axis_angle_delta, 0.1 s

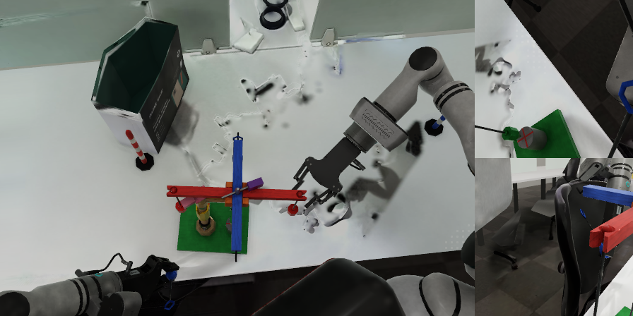R 247 -194 199, -12 88 -45, 99 16 5, 34. L 279 104 138, -12 -64 -76, -42 73 -55, 21. Camera 124 49 1017, 30 -20 -93, -57 -82 0

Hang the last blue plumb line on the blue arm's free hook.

right position: 0.0 0.0 0.0; rotation: 0.40 -0.24 -0.88 0.1; gripper: 3.5
left position: -2.0 -1.9 1.4; rotation: 0.02 0.99 0.17 8.8; gripper: 0.0
